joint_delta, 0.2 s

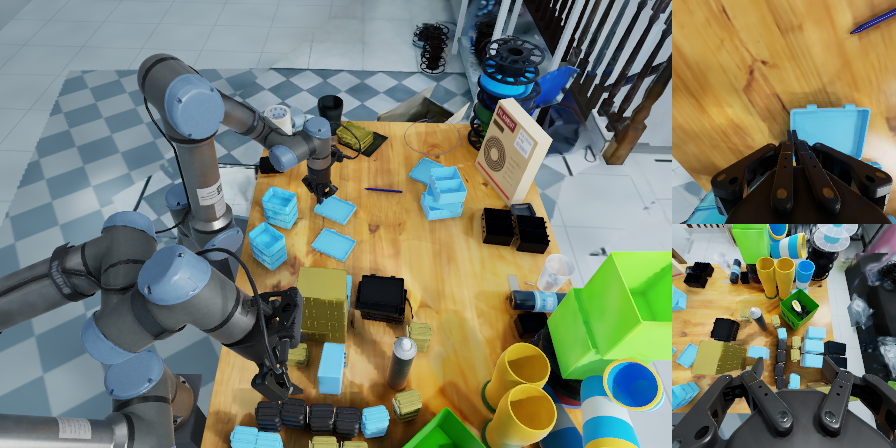R joints -72 -53 -112 -77 81 16, 369 -330 428, 48 -2 -88, -3 -100 1, 88. L joints -49 -94 -135 -40 90 -20, 378 413 39, 0 0 -100, 87 -50 0, 2. Camera 426 -635 1159, 0 64 -77, 100 0 0

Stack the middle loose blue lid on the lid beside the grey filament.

L500508505489500500498
